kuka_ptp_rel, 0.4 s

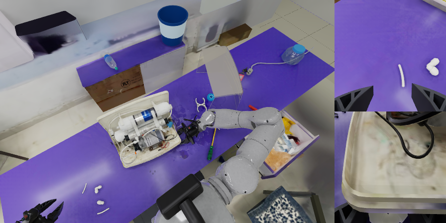R joints -1 -11 -45 -99 49 -21 38, 310 -203 10, 12 81 -57, 99 -15 0, 36. L joints 46 13 -21 -82 -61 -4 -63, 341 476 142, 43 -55 -72, -78 -63 2, 49. Camera 82 29 1018, 39 -25 -89, -55 -84 0

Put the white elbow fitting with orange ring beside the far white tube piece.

R: PTP_REL {A1 3.12, A2 8.86, A3 0.58, A4 -3.93, A5 -3.31, A6 1.74, A7 5.51}
R: GRIP(30.6)
L: GRIP(49.6)
